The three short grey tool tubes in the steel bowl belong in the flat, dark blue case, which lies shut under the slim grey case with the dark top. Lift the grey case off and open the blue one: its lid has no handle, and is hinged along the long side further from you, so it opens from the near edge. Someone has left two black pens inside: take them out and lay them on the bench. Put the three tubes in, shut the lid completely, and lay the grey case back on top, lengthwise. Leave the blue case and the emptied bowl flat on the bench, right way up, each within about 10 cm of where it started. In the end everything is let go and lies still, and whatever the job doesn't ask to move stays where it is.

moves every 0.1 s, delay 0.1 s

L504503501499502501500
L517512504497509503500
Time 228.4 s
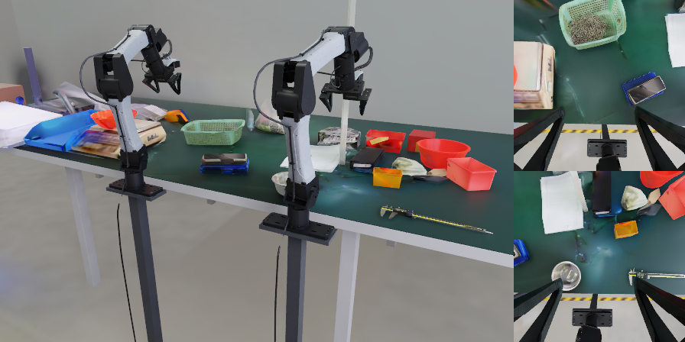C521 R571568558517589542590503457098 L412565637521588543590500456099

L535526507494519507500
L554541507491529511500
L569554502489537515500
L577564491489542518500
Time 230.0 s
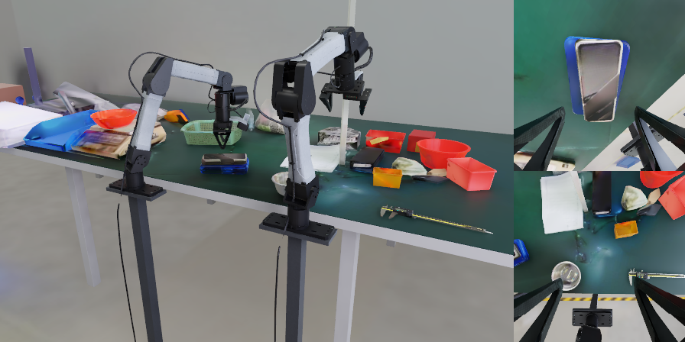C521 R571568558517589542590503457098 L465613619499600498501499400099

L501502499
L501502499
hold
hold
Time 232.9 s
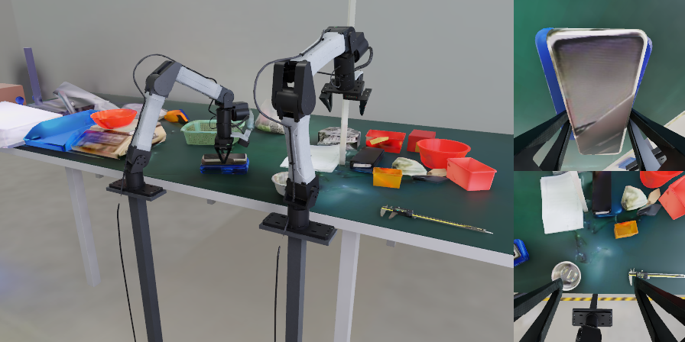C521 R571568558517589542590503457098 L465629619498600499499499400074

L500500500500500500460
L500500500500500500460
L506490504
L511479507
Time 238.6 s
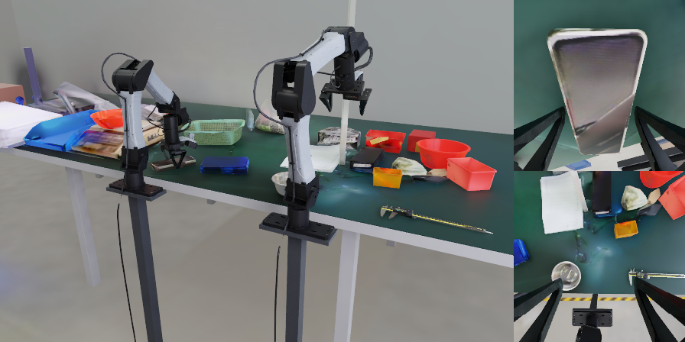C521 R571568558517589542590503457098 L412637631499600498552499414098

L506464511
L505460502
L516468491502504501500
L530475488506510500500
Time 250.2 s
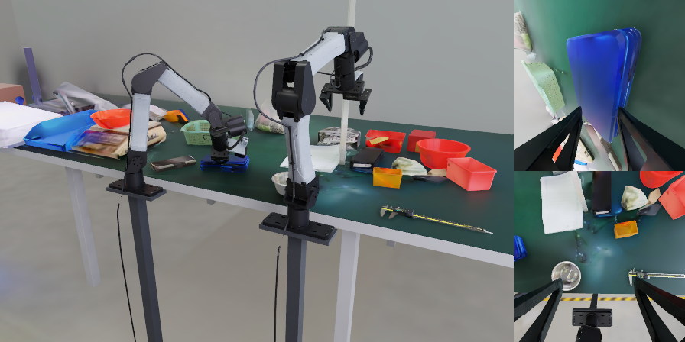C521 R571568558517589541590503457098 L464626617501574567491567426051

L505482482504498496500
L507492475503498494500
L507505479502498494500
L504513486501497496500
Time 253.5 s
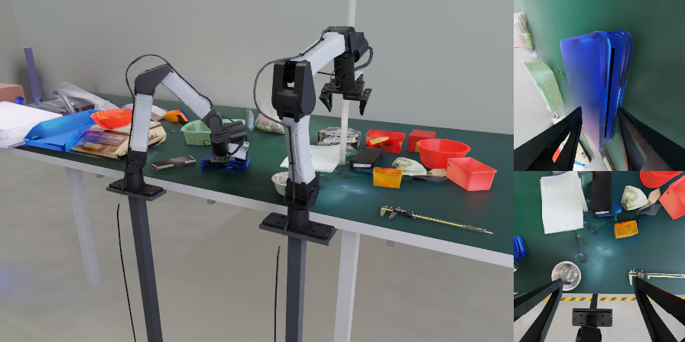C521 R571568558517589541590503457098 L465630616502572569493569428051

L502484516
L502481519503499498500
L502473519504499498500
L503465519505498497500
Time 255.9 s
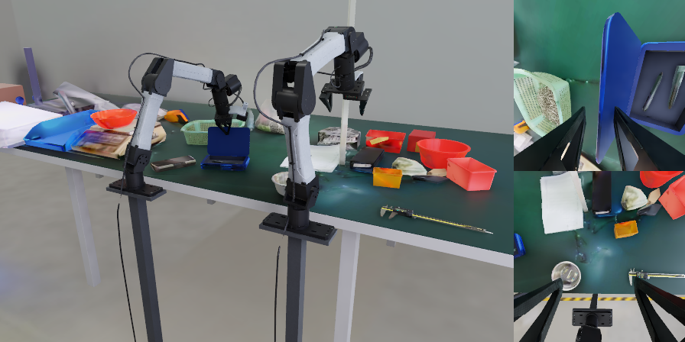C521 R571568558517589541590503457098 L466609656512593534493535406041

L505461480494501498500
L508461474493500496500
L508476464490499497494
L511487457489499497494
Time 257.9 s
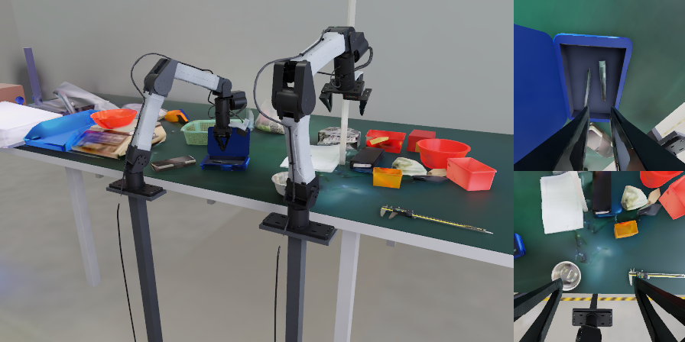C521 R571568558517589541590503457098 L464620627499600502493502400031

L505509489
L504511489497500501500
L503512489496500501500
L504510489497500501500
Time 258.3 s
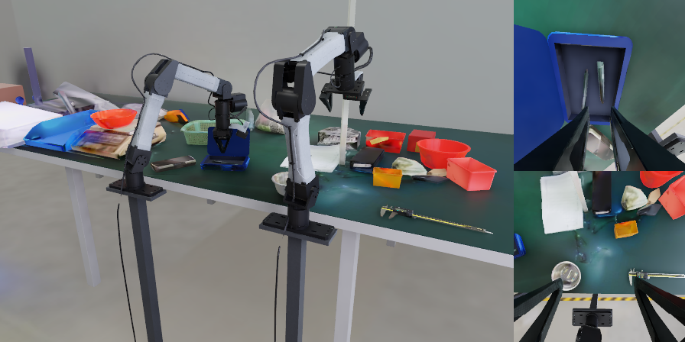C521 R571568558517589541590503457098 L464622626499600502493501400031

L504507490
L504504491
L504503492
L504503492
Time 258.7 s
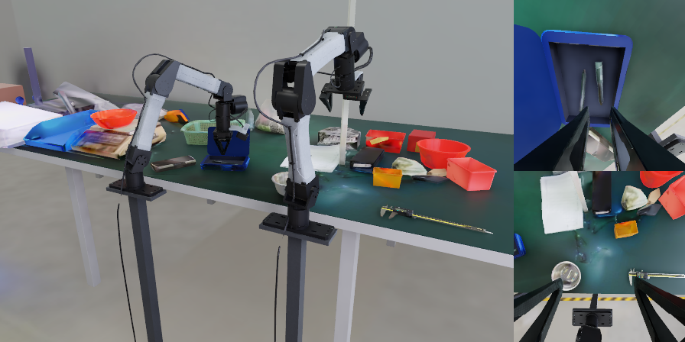C521 R571568558517589541590503457098 L464624626498600501494501400031

L504503492
L503503493
L502502495
L501501497
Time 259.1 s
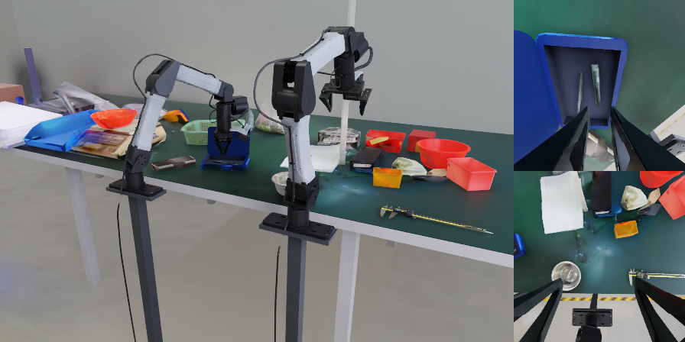C521 R571568558517589541590503457098 L465624624498600500493500400031

hold
hold
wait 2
L501507503500497500500
L502515506500494500500
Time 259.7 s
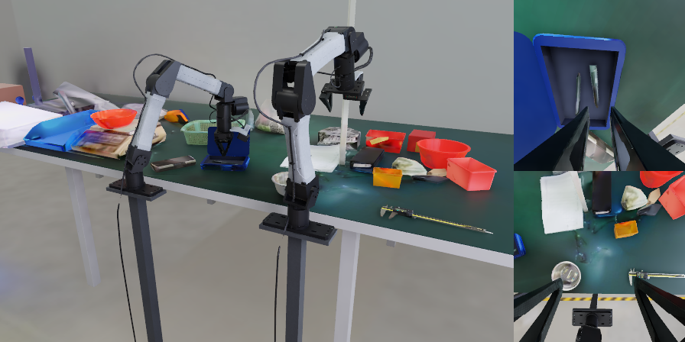C521 R571568558517589541590503457098 L465625624498600499494499400031

L501522505500494500500
L498523504499495501500
L497519503499496501500
L498511503499497501500
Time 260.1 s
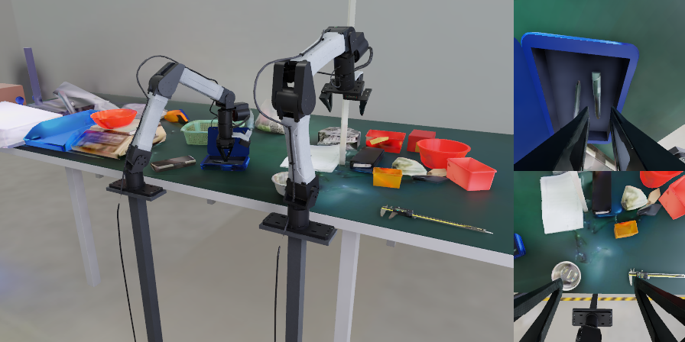C521 R571568558517589541590503457098 L467632624499600499498499400031

L498509502
L499508503
L499509502
L498509502
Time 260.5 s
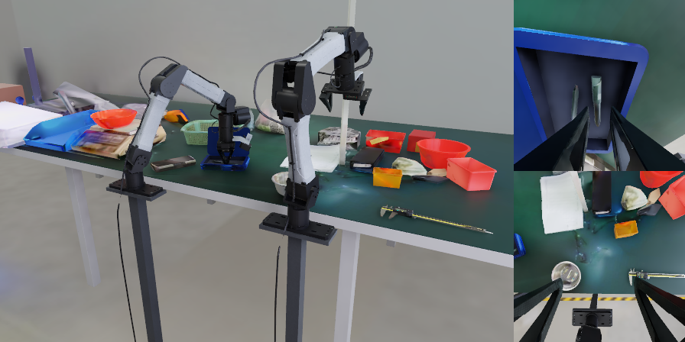C521 R571568558517589541590503457098 L467635625498600499499499400031

L498509502
L498509503
L498507502
L498504502
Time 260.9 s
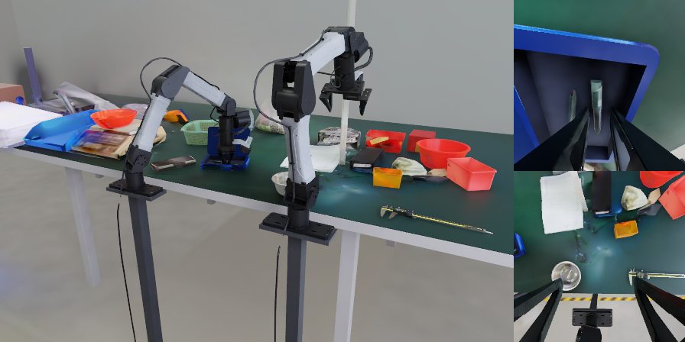C521 R571568558517589541590503457098 L467638625498600499499499400031

L498502502
L499501503
L498500503
L498500503
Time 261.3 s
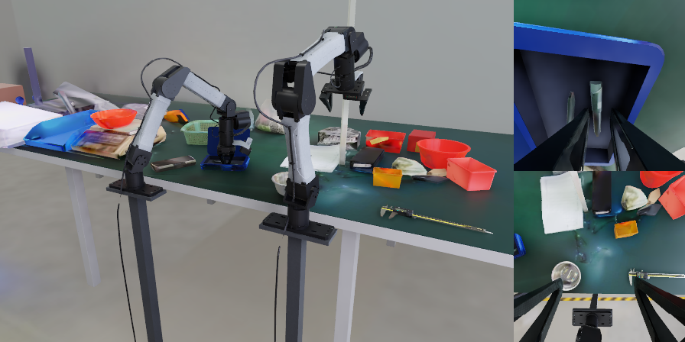C521 R571568558517589541590503457098 L467639625498600498499498400031

L499500503
L499500502
L499500502
L499500502
L499500502
L499500502
L499500502
L499500502
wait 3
L499500502501500500470
L499500502501500500470
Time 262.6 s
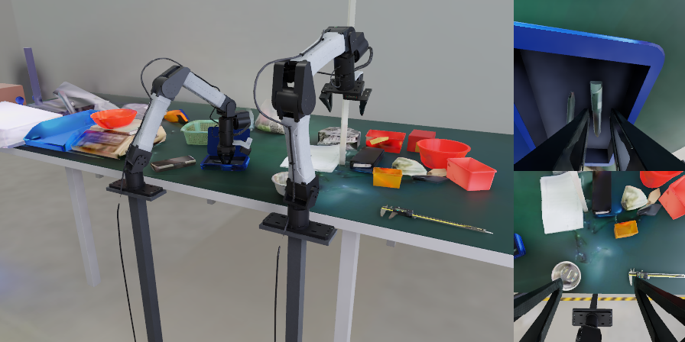C521 R571568558517589541590503457098 L467639625498600498500498400021

L500500500501500500490
L500500499501500500490
L500500499501500500490
L505491503
L510482506
L511467506
L511456506502500498490
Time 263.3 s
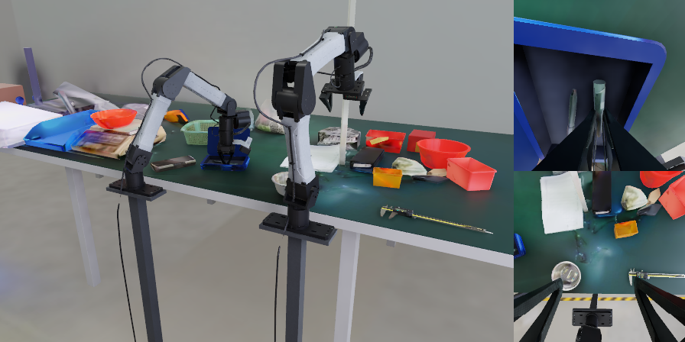C521 R571568558517589541590503457098 L467637625497600497500497400011

L506458494503503497490
L504461484504505496490
L500468472504507496490
L497476460503509496490
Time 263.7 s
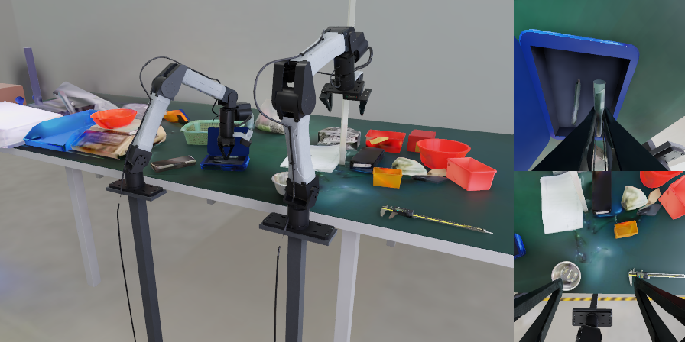C521 R571568558517589541590503457098 L467629623496600497499497400011

L495485467502507497490
L495494470502507498490
L497499471502507497490
L498497476502506497490
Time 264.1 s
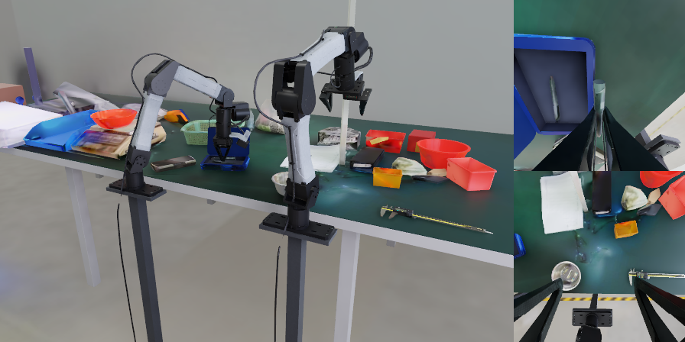C521 R571568558517589541590503457098 L464628612495600497491497400011

L500502485502504497490
L502506494502501496490
L501510494502501497490
L501505494
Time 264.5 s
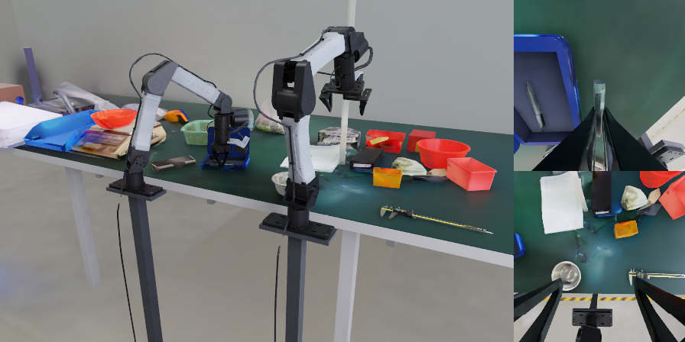C521 R571568558517589541590503457098 L463632608496600498487498401011

L502504495
L503503497
L503504498
L502505498
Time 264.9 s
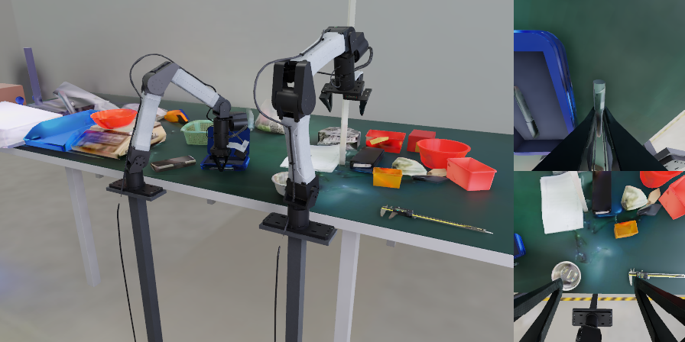C521 R571568558517589541590503457098 L463636607498600499487498401011

L502506498
L501507497
L501508498
L501505498
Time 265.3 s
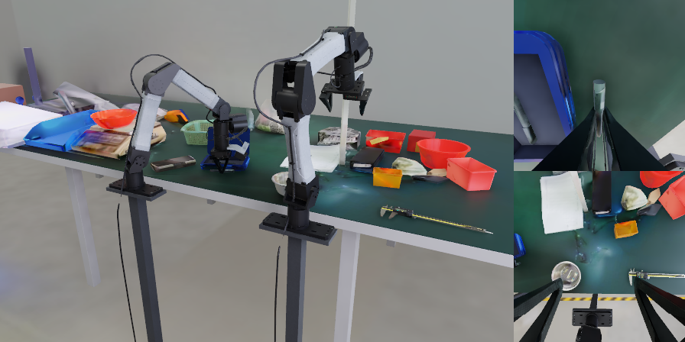C521 R571568558517589541590503457098 L464638608499600499487499401011

L501502498
L501500498
L501500498
L501500498
L501499498
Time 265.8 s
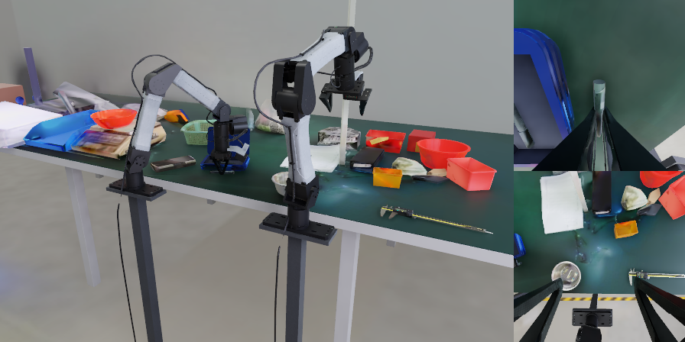C521 R571568558517589541590503457098 L464639607498600499487499401011

hold
hold
hold
hold
L500499500500500500518
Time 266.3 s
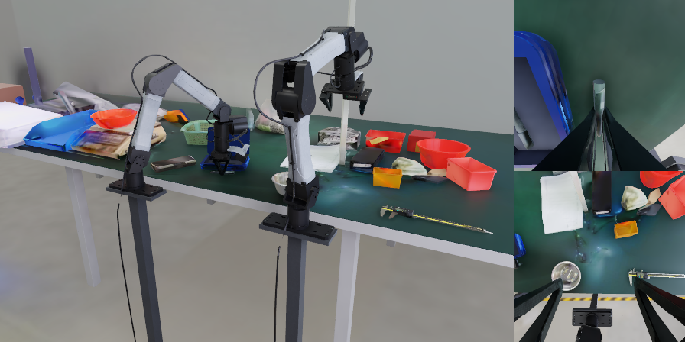C521 R571568558517589541590503457098 L464639607498600499486499401011

L500499500500500500518
L500499500500500500514
hold
hold
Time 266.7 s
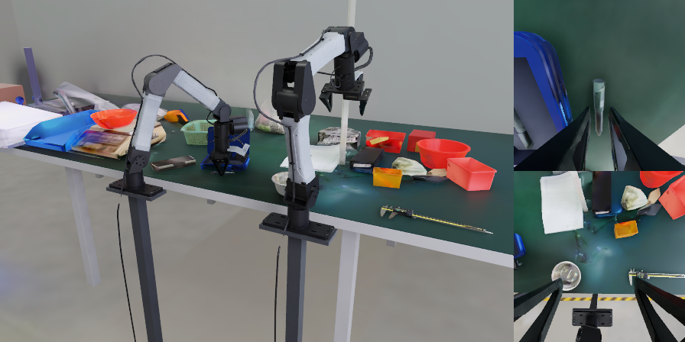C521 R571568558517589541590503457098 L464639607498600499486499401028

hold
L507489503
L513479506
L515464507
L512455507501500497500
L506458515501501497500
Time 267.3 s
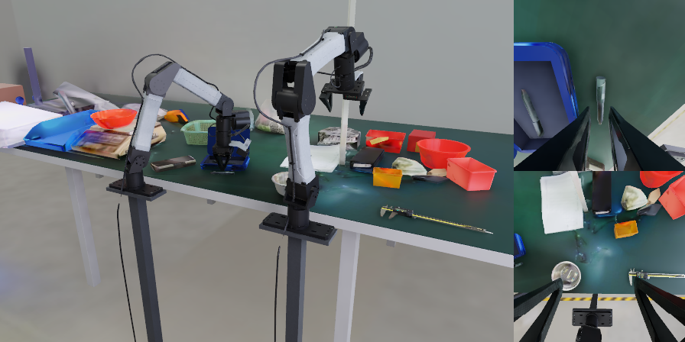C521 R571568558517589541590503457098 L465633607495600498487497401028

L506460526502501495500
L505470539503503494500
L502480548503503494500
L500488546502504496500
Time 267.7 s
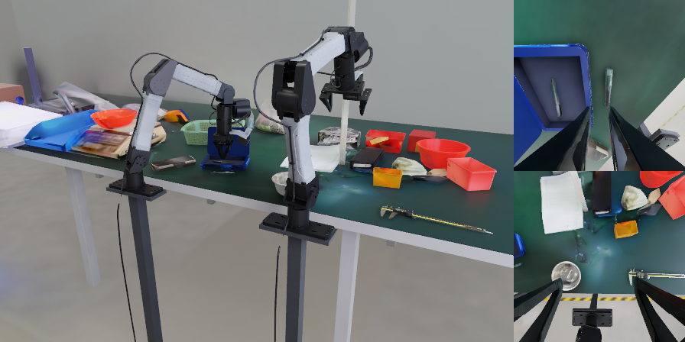C521 R571568558517589541590503457098 L466623614497600498486498401028

L499496541501505499500
L498499535500505500500
L499499532501504499500
L499498527501504499500
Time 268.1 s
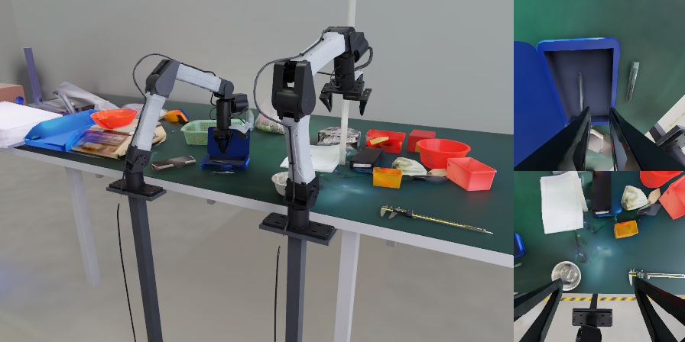C521 R571568558517589541590503457098 L465622625498600499483498402028

L500501522501503499500
L500504517
L500506515
L500506514
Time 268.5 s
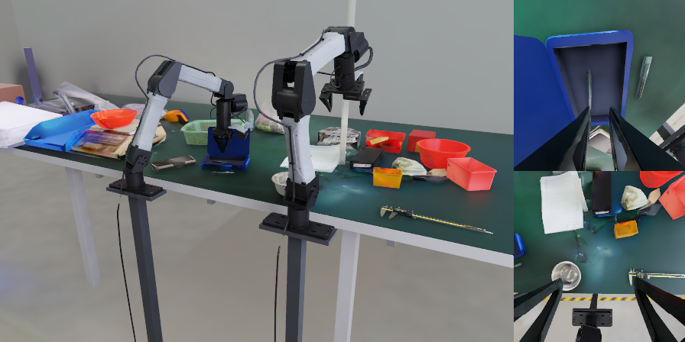C521 R571568558517589541590503457098 L464623630497600498480498402028

L501506515
L501506515
L500506515
L500504513
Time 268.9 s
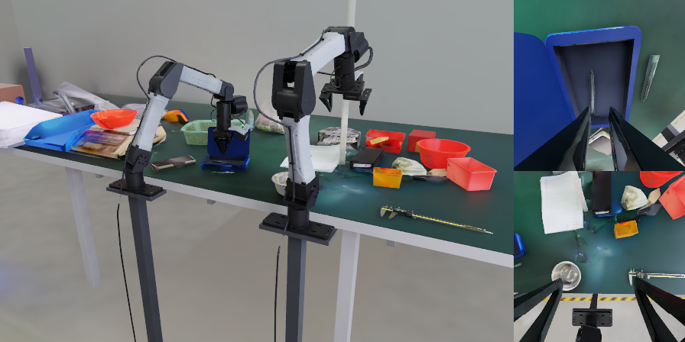C521 R571568558517589541590503457098 L464625631497600498479498402028

L500502511
L501501510
L501501509
L501500508
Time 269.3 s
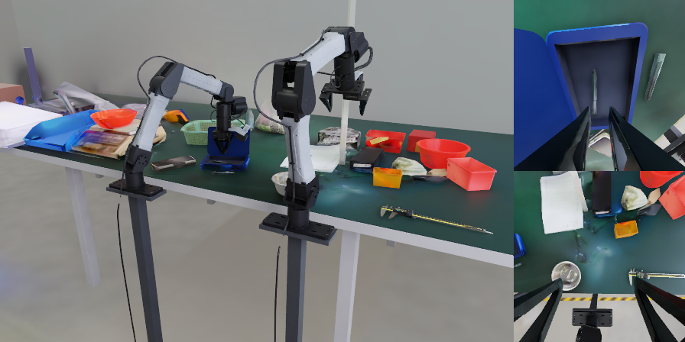C521 R571568558517589541590503457098 L464626633497600498479498402028

L501498505
L502498503
L501499502
hold
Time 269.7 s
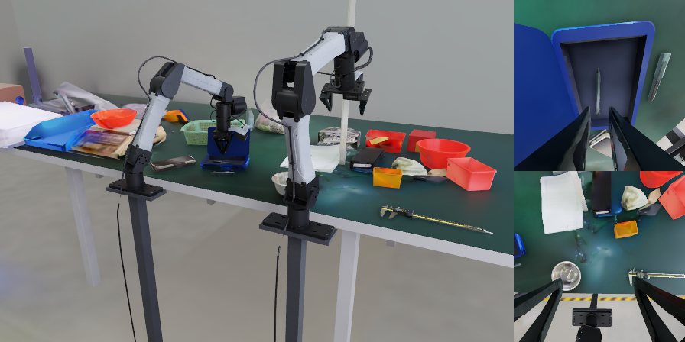C521 R571568558517589541590503457098 L464626634498600499480498402028

hold
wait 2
L499507499500498500500
L498514499500496500500
L495521497499496501500
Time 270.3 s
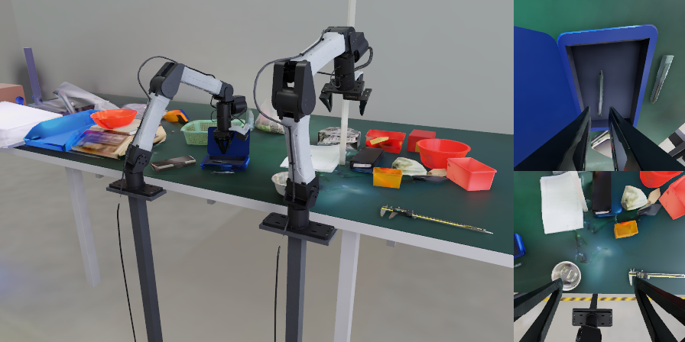C521 R571568558517589541590503457098 L465626636500600501480501402028

L491526493497497503500
L490526492496497504500
L491521492496498504500
L492519492497498503500
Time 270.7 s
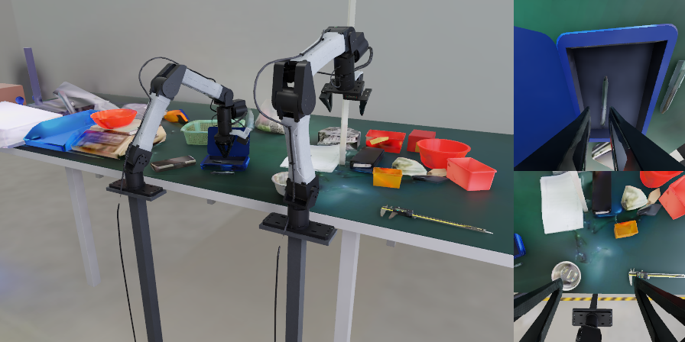C521 R571568558517589541590503457098 L465631636501600502481502402028

L493517493497498503500
L492517492497498503500
L492518492497498503500
L492518492497498503500
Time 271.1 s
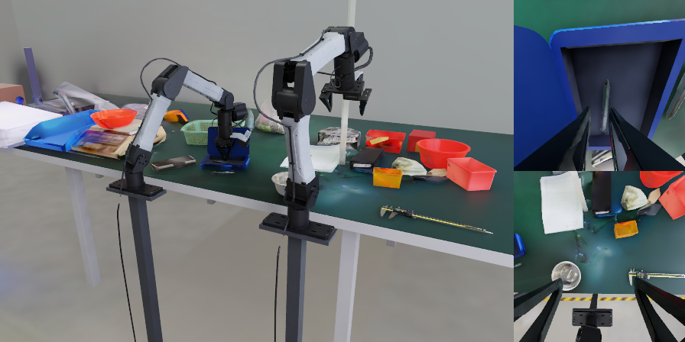C521 R571568558517589541590503457098 L466634637501600502481502402028

L492517492497498503500
L491514492497498503500
L491511492497498503500
L491509492497498503500
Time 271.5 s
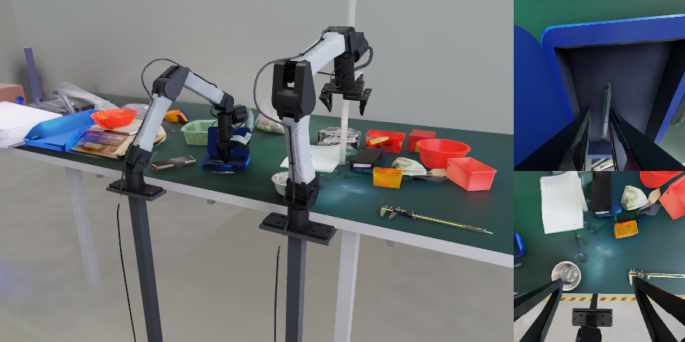C521 R571568558517589541590503457098 L466637637501600502481502402028

L492508492497498503500
L492509492497498503500
L492509492497498503500
L493507493497499503500
L496504496
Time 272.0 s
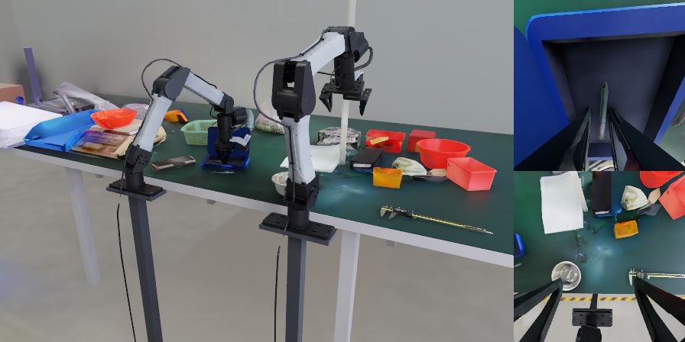C521 R571568558517589541590503457098 L465638636499600500482500402028

L498501497
L498500498
L498500498
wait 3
L500500499500500500473
L500500499500500500473
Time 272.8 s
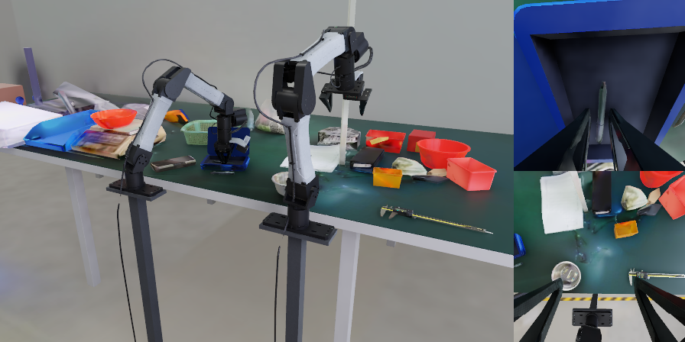C521 R571568558517589541590503457098 L464639635499600500482500402019

L500500499500500500491
L500500499500500500493
L500500499500500500493
L500500499500500500493
L505490504
L511479508
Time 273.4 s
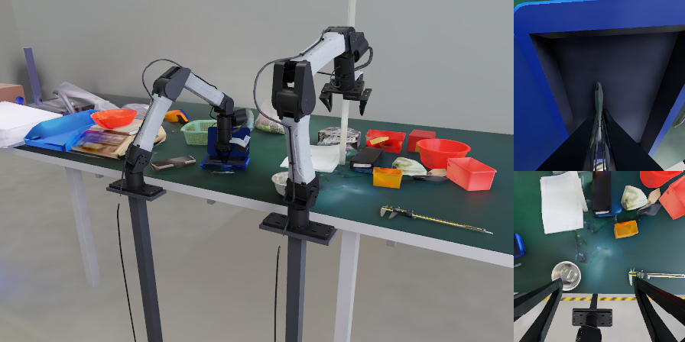C521 R571568558517589541590503457098 L464639635498600499482499402008

L513464509
L516453509504500495493
L511459492504499495493
L512464479505499494493
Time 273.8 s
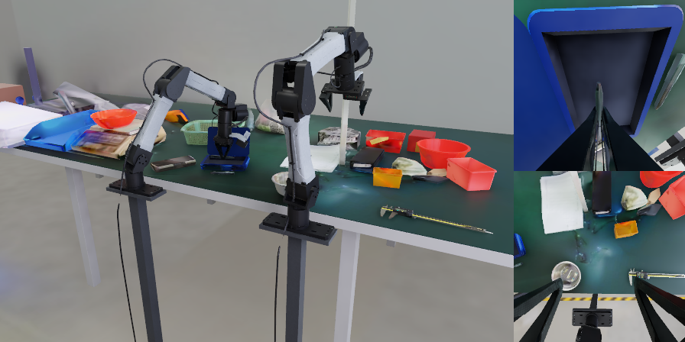C521 R571568558517589541590503457098 L463632634493600495483494402008

L512469468505499493493
L509478458504500495493
L507486456503499496493
L508489472503498495493
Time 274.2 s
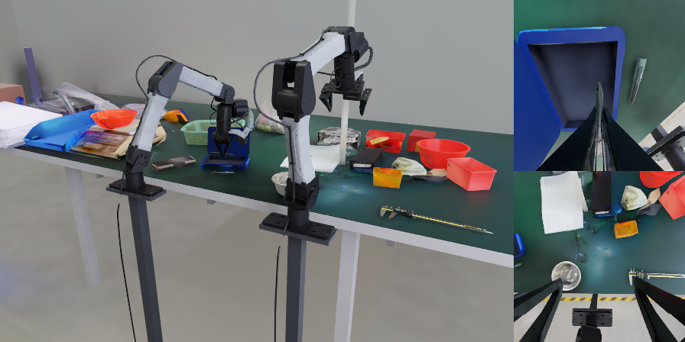C521 R571568558517589541590503457098 L463627623494600496483495402008

L509488473503497495493
L509487469503497494493
L509488460503498494493
L510487471503498494493
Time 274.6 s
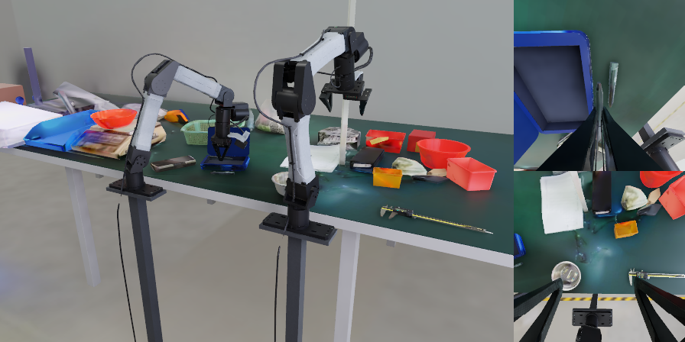C521 R571568558517589541590503457098 L463627612493600497485496401008

L509491472503497494493
L508495469502497494493
L508495474502498495493
L509502482502498495493
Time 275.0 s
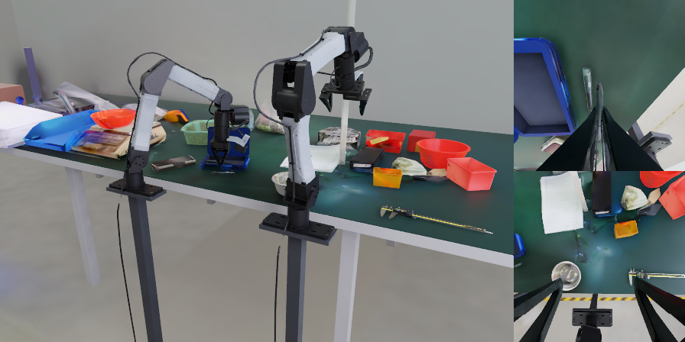C521 R571568558517589541590503457098 L463628601493600497486496401008

L510508491502498494493
L507512492502499495493
L507507493502500496493
L507505496501501496493
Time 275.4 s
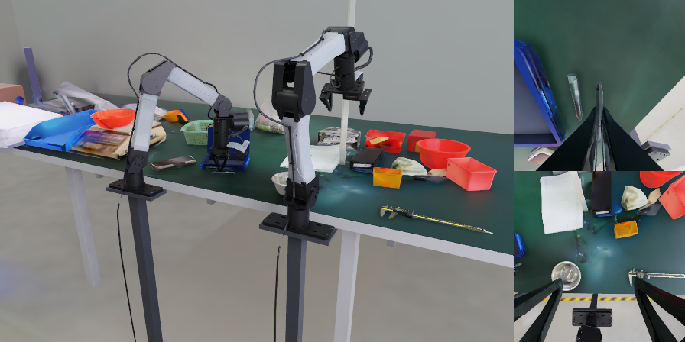C521 R571568558517589541590503457098 L463633598495600498488497401008

L509505499501501496493
L508506500501501497493
L507506500501501497493
L507508500
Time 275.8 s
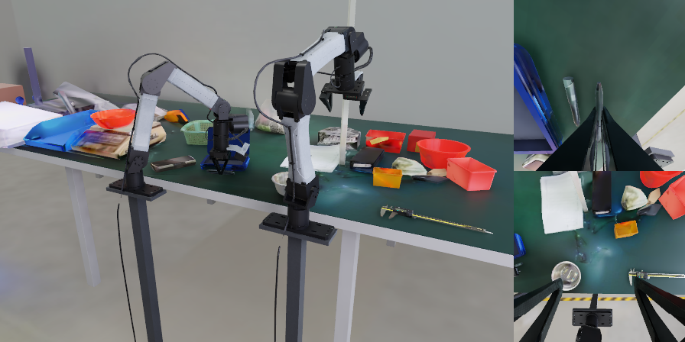C521 R571568558517589541590503457098 L464635597497600499488498401008

L506508500
L506508500
L506507500
L507504500
